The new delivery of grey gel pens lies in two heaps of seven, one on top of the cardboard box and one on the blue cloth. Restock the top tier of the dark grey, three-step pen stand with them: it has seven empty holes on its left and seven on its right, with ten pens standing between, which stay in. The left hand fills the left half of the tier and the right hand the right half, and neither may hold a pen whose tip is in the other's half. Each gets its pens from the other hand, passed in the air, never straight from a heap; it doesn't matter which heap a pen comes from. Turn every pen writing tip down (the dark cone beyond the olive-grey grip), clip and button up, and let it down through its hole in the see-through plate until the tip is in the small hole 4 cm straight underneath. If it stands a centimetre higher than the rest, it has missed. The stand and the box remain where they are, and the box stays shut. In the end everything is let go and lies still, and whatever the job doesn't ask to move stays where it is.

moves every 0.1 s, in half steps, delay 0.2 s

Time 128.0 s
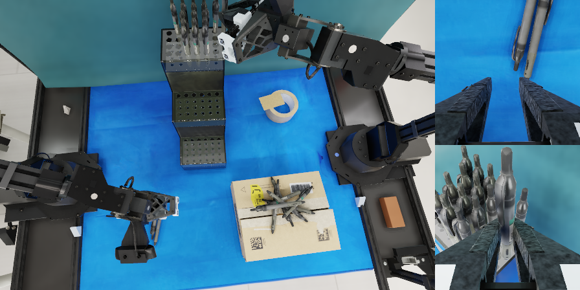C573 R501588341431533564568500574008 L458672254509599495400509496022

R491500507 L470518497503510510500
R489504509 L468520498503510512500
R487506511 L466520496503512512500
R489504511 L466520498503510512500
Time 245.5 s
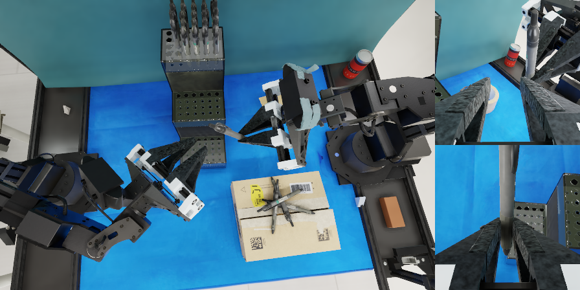C573 R509607284416553491487496599008 L492598280567502575571469437025

R480476500497502508492 L528482521501500492500
R488478499497500508492 L528482534
R492474497497500508492 L526484535
R494474499497500508492 L521482531
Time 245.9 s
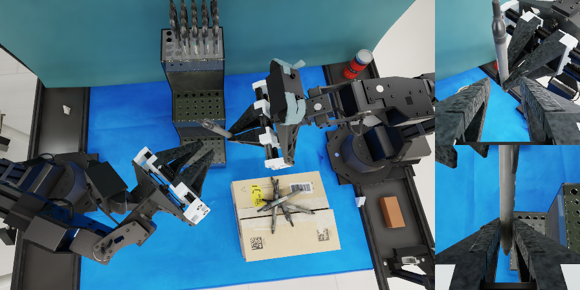C573 R504607285415551492490500600008 L495597279568499573568466436025

R494474499499500506492 L515482524
R494478499 L510484515
R496482502 L508482517
R498490500 L510484519
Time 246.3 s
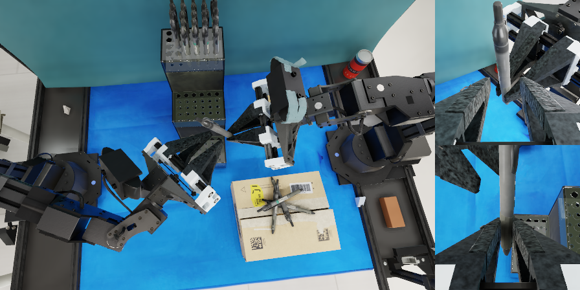C573 R504605284414550491490500600008 L499597283568499573568465436025

R498494500 L512482521
L512484521
L508484517
L505482513
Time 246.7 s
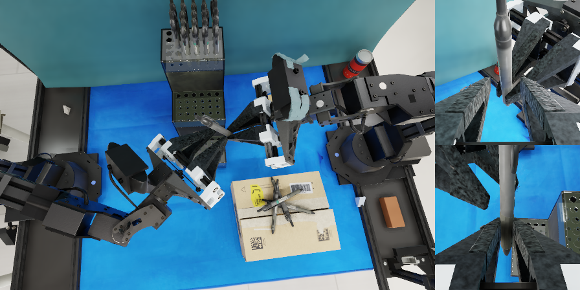C573 R503603284413549491490501600008 L501597285568499573568465436025

L501482510
L499484508
L499484508
L499482508
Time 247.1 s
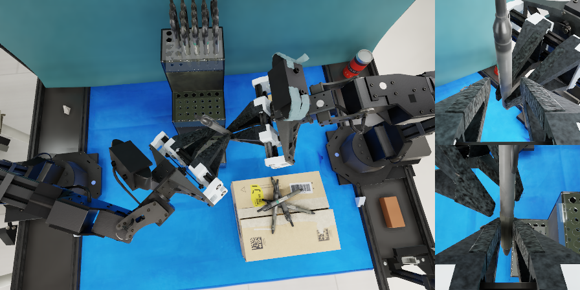C573 R503603285413549491490500600008 L501597286568499573568465436025

L499486508
L500492504
L500494502
L498494502
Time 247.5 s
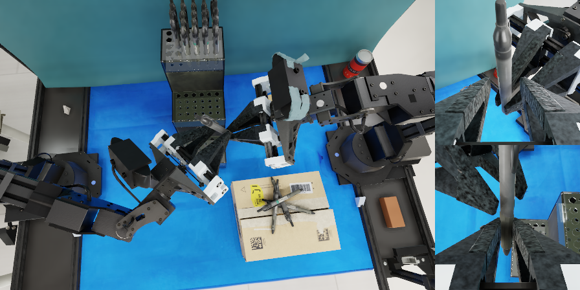C573 R503603285413549491490500600008 L502596286568498574568465436025

hold
L498496500
hold
L498498500500500500475
L500500500500502500475
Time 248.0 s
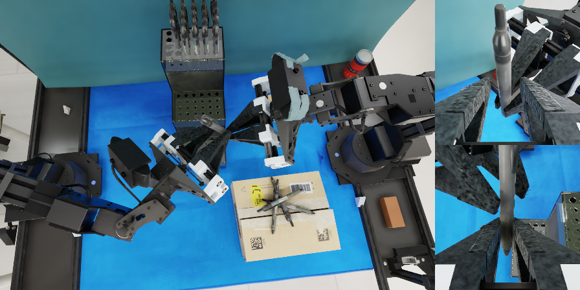C573 R503603285413549491490500600008 L502595287567497574568465436025

L500498500500500500488
L498496500500500500492
L498500500500500500492
L500500498500500500492
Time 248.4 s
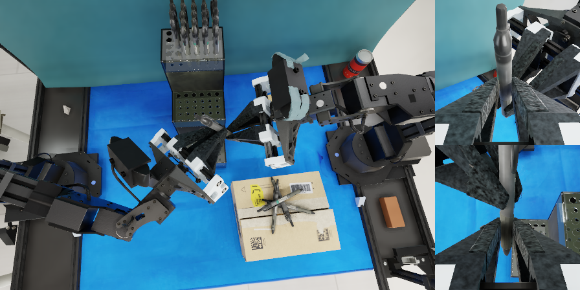C573 R503603284413549491490501600008 L502595287567497574568464436009

hold
hold
R500502500500500500515
R500500500500500500515
R502500500500500500512
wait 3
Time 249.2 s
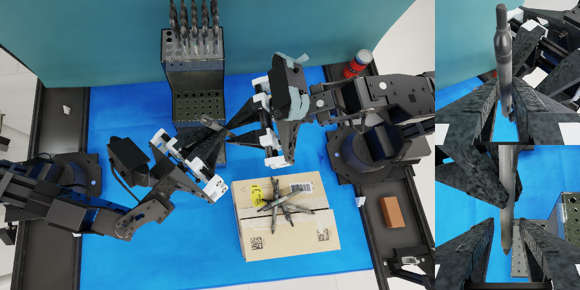C573 R503603285413549491490501600022 L502595287567497574568464436009

hold
R514492502
R528484501
R545492495501498494500 L494500515499498506492
R556506486502496486500 L488498533499496512492
R548538469503492476500 L477500560497492522492
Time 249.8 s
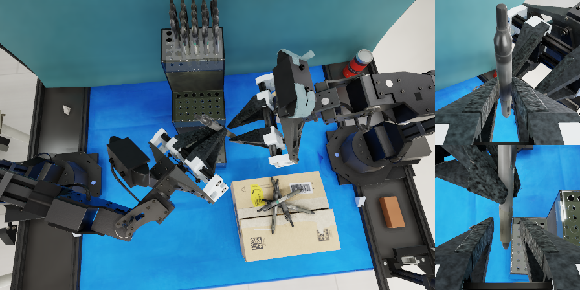C573 R506602285413549492491501600022 L501595287567497574569465436009

R537560458503488470500 L469500577495488526492
R529564459503488472500 L467500575493488523492
R529568461505488470500 L463498572491490523492
R531572459508488469500 L462498570491492525492
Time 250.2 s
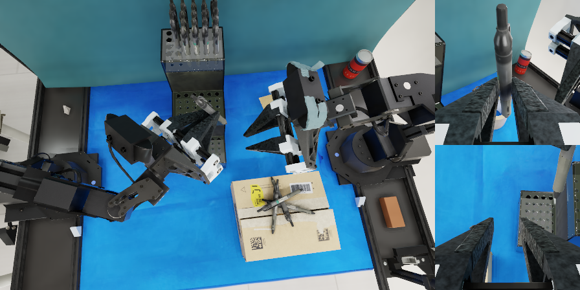C573 R513607281421560489487501599022 L497595296564506577575474440009

R531570459508488469500 L462496568493494523492
R535568462508486469500 L458494568491496521492
R539568462508486467500 L454494565491500523492
R538564464508488469500 L455488561491500521492
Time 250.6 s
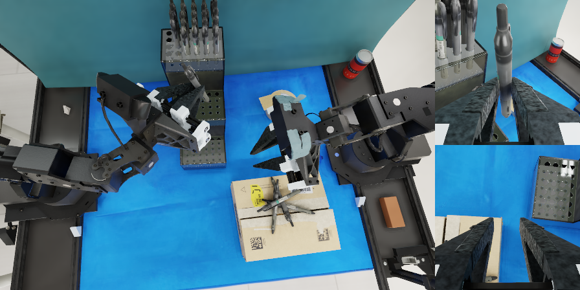C573 R518617275432572487481500598022 L490594308558519579581484444009

R542562465508486469500 L451482559492502517492
R546562465510486469500 L447478554494506517492
R546558471510488469500 L450480549494508515492
R554558468510486467500 L462482548495508509492
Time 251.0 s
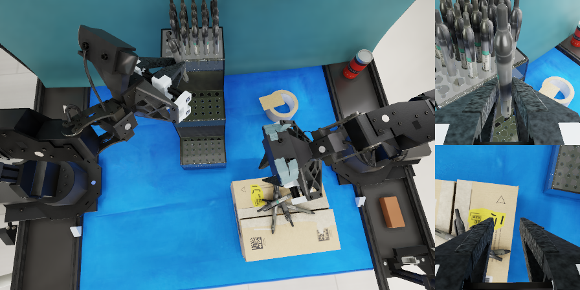C573 R524627269447584486475501597022 L481591318555529578583495444009

R558558471512484465500 L477486546497508508492
R551548476509486471500 L488492537498506504492
R547542479509488473505 L502500530
R544536485509490477505 L515508524
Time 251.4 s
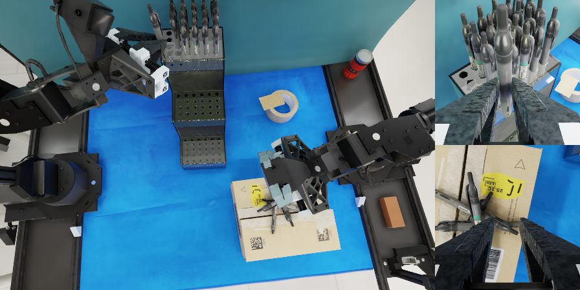C573 R531634265462592488470500595022 L474588326556534576581500441009

R542534485509488479500 L521510525
R536528488508490481500 L522514521
R531524490508490485500 L520514518
R523520495505494489500 L516514516
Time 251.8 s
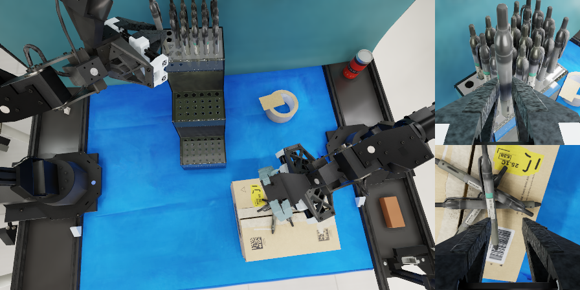C573 R538640262476597491464500593026 L475587330557534575580500440009

R521514494503494490500 L514512514
R521516494505494491500 L514512514
R523518495505494489500 L514512516
R523518493505492489500 L516514516
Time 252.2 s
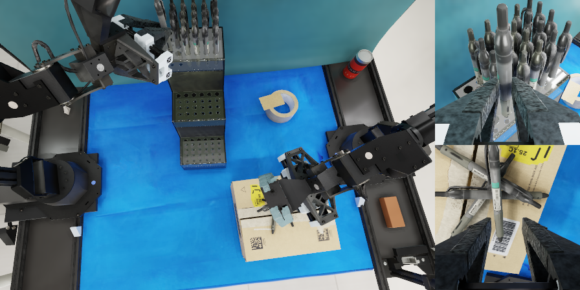C573 R541642262481598492462500593026 L476588332557534575580500440009

R521518494505494489500 L514512514
R517514496503494492500 L513510510
R512510497503496494500 L509508507
R510506497 L509510505
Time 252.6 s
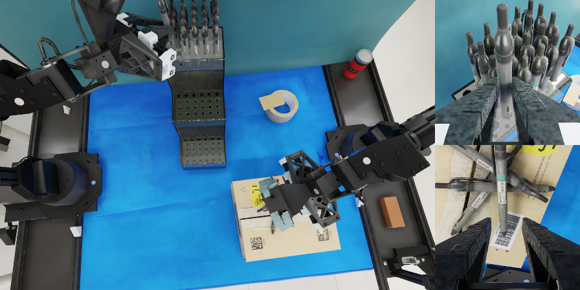C573 R543644261486599494461500592026 L477589334557534575580500440009

R510508497 L509510505
R508506497 L509508505
R508508497 L505508507
R506506499 L504504504
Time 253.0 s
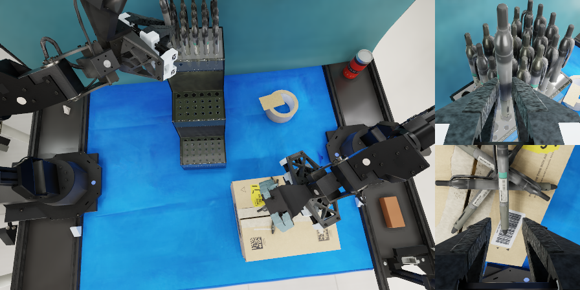C573 R543644261487599494460500592026 L477589334557534575580500440009

R504504498
hold
hold
hold
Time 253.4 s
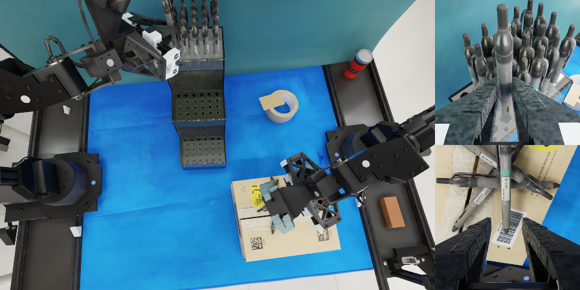C573 R544645260488599495459500591026 L478590335557535575580500439009

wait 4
R496504498 L500506500500500502492
R492506497 L500512500
R489506495 L500512502
R487506494 L500514502
R485504494 L500520500
R485502494 L500524500
R481500494 L500526502
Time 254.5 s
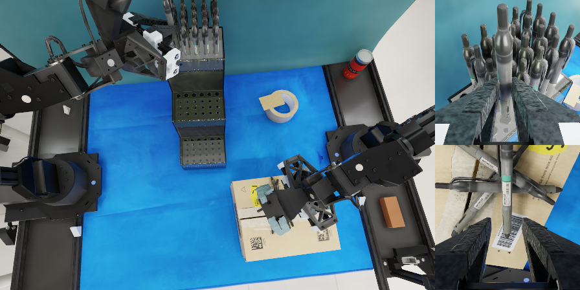C573 R543647260489599496459500591026 L478590335557535574579500439009

R479500493 L500524500
R479496493497500506500 L498522500
R477496493497500506500 L498520500
R477496493497500506500 L498514500
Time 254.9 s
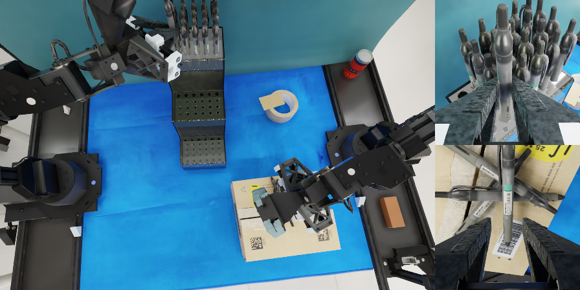C573 R542649259490599496458500591026 L479592335557535574579500439009

R477496493 L498512500
R480492498 L498512500
R484490498 L498512500
R488488501 L498510500
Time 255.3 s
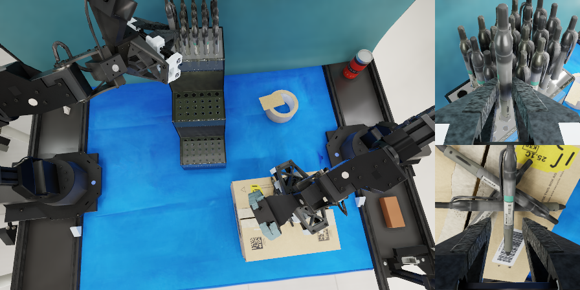C573 R540651258490599496458500591026 L479593335557535574579500439009

R488486501497502506500 L498504500
R488488501
R488488501
R490488501
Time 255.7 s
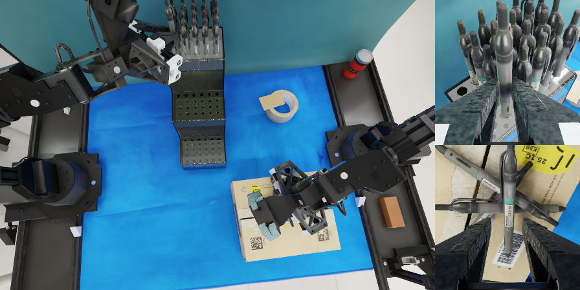C573 R540651258490599496458500591026 L479594335557536574579501439009

R492492501
R496496502
hold
hold
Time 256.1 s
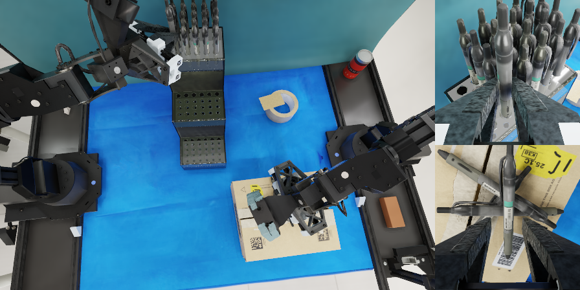C573 R539650257488599495458500591026 L479594335557536574579501439009

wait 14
R494504499 L500502498
R490508497 L500506498500500502492
R490506499 L500504498
R490512497 L500508500
R488516497 L500512500
R491516495 L500510500
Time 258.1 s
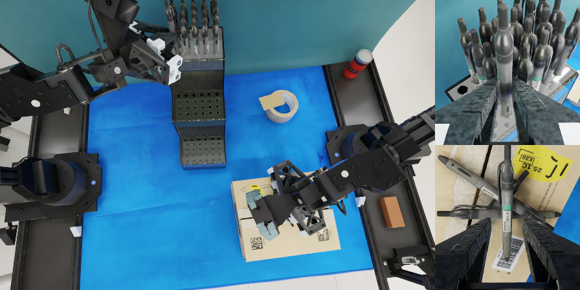C573 R538649257487599494458500591026 L478595335556536575580501440009

R490516497 L502512498
R488516497 L500518500
R490516497 L502520498
R490516497 L502526498
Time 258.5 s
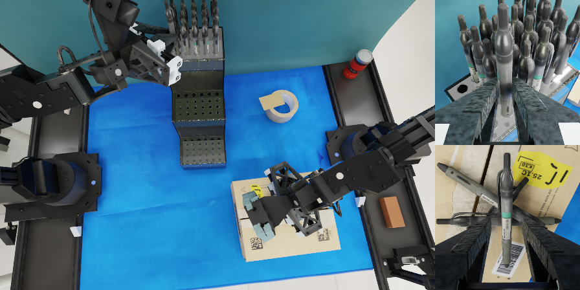C573 R536650257487599494459500591026 L478595335556535575580501440009

R500500500500500500500 L500500500500500500492
R500500500 L500500500
hold
hold
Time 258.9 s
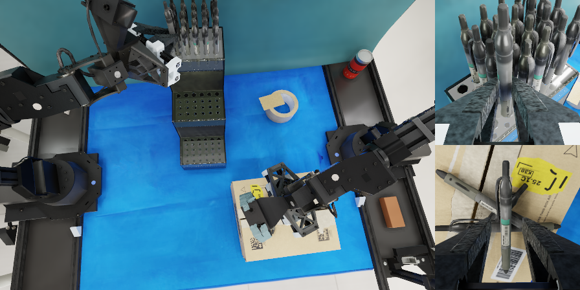C573 R535651256487599494459500591026 L478595335557534575580500439009

R498504498 L502498500
R495508495 L502492500
R491512495500498498500 L506488499498502502492
R489516495 L504484498
R488520497503500494500 L504482498
R490518497 L504484502498500502492
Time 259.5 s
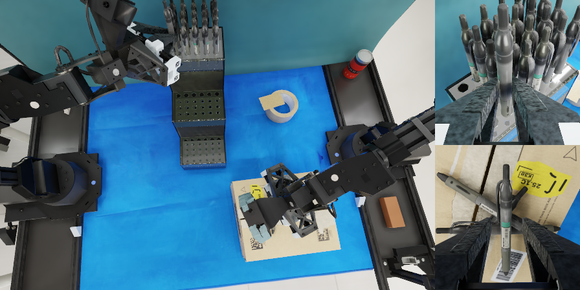C573 R534651256486599494458500591026 L478595335557536574580500439009

R492518497 L506494503
R496518498 L506504503
R496518498 L506508503
R498520498 L506506503
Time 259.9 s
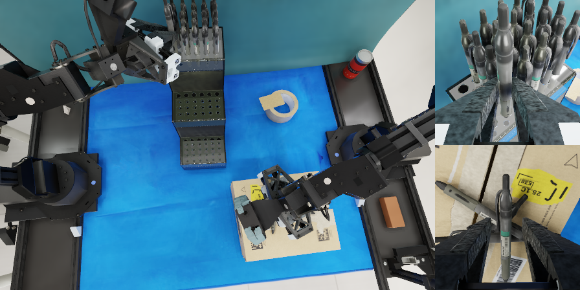C573 R533653255487599494458500591026 L478593335556537574580500439009

R500524500 L504504502
R500530502 L504506502
R500534502 L504506502
R502534502 L502506502
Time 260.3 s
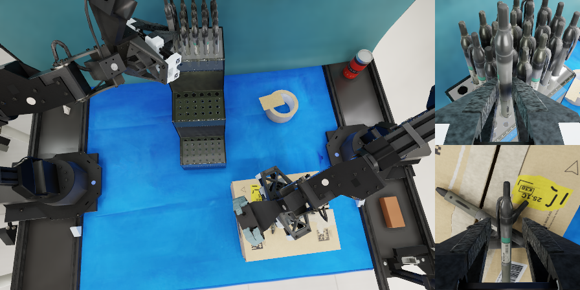C573 R532654255486599494458500591026 L478593335557537574579500439009

R506528503503500494500 L504506502
R507522505503498494500 L502506500
R508520503
R507520505503500494500
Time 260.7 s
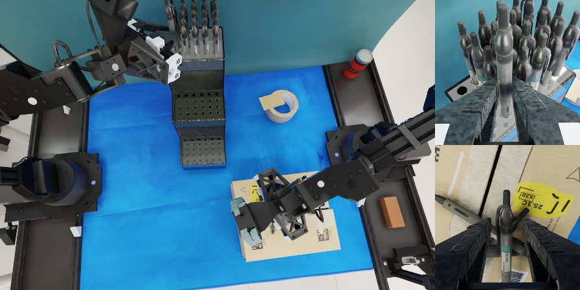C573 R531655254486599494458500591026 L478594335557537574579500439009

R508520503
R506514503
R504510500
R502506500
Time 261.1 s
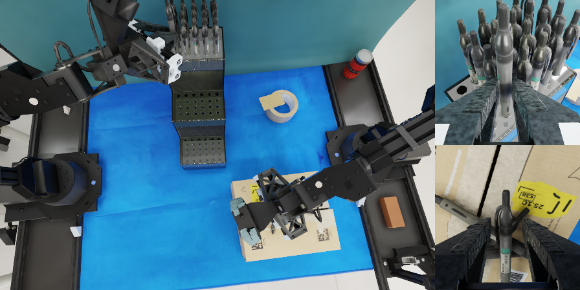C573 R531657255487599494458500591026 L479594335556537574579500439009

hold
hold
hold
hold
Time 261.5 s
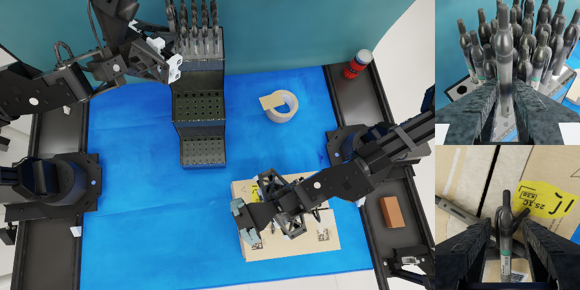C573 R532658255488599495458500591026 L479594335556537574579500439008

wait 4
L500504500
L502504502502500500492
L500508502
L500510500
L500514500
L500516500
L500512498
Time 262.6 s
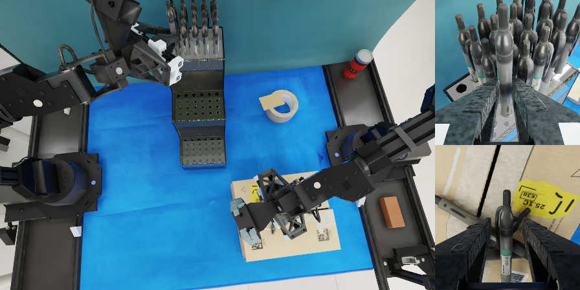C573 R532658255488599495458500591026 L479596335556537574580501439008

L500512500
L500512500
L500510498
L500512498
